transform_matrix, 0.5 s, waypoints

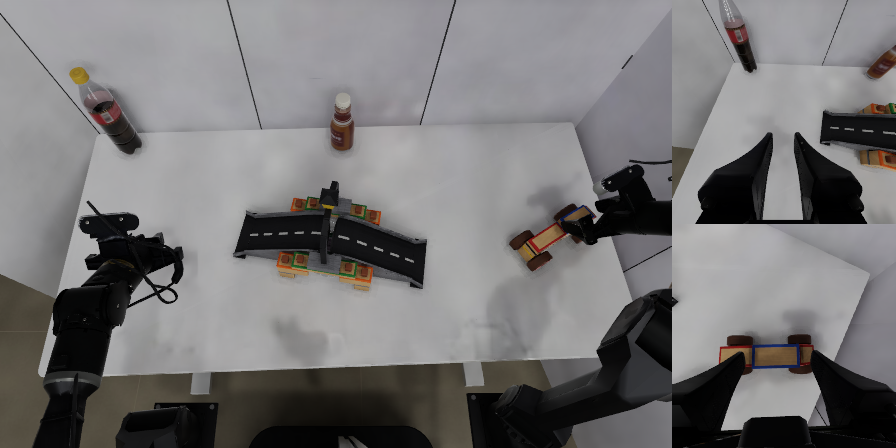R 357 -486 118, 45 25 -86, 47 -88 -1, 84. L 298 331 182, 72 6 -69, 7 -100 -1, 25. Camera 2 13 852, 43 -1 -90, -2 -100 0
right matrix: 0.758 0.468 0.455 0.357 0.396 -0.884 0.249 -0.486 0.518 -0.008 -0.855 0.118; gripper: 0.084
left matrix: 0.686 0.074 0.724 0.298 0.045 -0.997 0.059 0.331 0.726 -0.008 -0.688 0.182; gripper: 0.025

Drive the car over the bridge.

right matrix: 0.766 0.467 0.442 0.360 0.393 -0.884 0.254 -0.481 0.510 -0.021 -0.860 0.107; gripper: 0.086
left matrix: 0.677 0.075 0.732 0.299 0.049 -0.997 0.057 0.331 0.734 -0.003 -0.679 0.184; gripper: 0.026
